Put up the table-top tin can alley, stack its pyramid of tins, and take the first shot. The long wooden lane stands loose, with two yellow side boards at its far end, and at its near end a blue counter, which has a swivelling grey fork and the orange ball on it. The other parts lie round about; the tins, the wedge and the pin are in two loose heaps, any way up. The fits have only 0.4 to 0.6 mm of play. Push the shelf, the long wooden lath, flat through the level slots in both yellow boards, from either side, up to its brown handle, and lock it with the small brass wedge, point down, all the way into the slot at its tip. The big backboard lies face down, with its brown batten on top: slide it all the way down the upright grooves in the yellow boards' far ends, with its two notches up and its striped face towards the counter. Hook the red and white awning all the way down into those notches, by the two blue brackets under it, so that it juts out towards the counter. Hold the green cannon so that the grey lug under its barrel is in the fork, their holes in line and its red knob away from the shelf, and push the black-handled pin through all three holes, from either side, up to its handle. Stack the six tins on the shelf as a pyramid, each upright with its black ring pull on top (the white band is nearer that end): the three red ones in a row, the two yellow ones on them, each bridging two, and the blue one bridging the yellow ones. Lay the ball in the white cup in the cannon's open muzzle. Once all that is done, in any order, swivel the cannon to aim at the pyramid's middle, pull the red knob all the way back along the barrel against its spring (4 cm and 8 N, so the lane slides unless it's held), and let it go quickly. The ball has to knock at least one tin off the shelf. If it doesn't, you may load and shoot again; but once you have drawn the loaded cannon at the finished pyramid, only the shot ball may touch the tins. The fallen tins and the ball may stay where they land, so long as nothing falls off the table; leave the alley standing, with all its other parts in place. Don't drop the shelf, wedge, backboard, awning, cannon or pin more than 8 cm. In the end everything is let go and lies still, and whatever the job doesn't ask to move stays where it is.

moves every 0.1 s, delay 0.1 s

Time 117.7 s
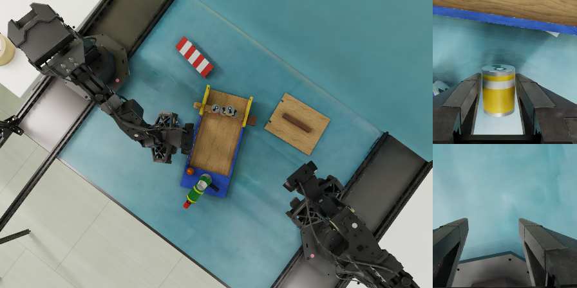C587 R561728230486598515576501565040 L472763268537593495487499401023

L504498499
hold
hold
hold
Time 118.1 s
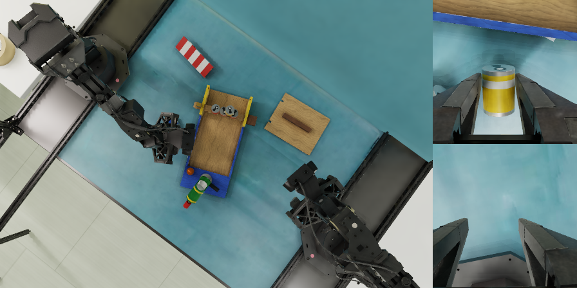C587 R561728230486598515576501565040 L473762268537593494487499401023

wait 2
L500503499
L501506499
L501509500
L501510500
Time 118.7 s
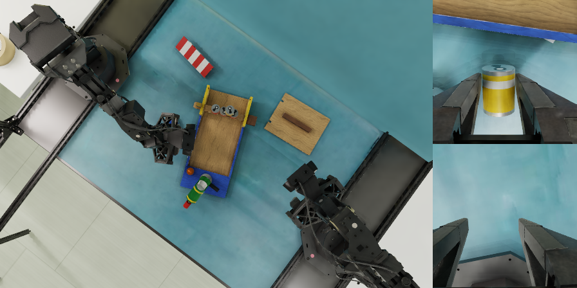C587 R561728230486598515576501565040 L473763267537593494487499401023

L500507501
L500505501
L499503501
L499502502
